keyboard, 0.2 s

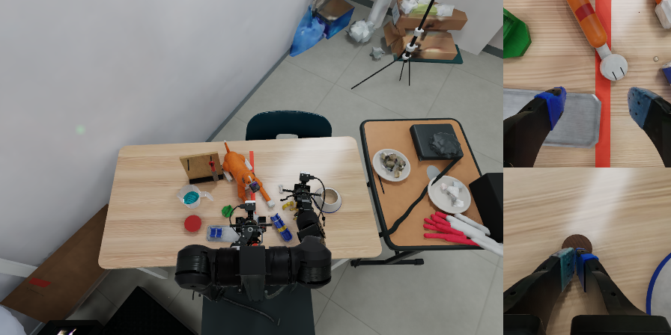R 210 1260 548, 11 72 68, 99 0 -16, 0. L -20 1208 369, -1 86 50, 100 -1 2, 52. Camera 1276, -1 89 46, 100 1 0

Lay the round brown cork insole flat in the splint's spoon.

R> a1 r2 s2
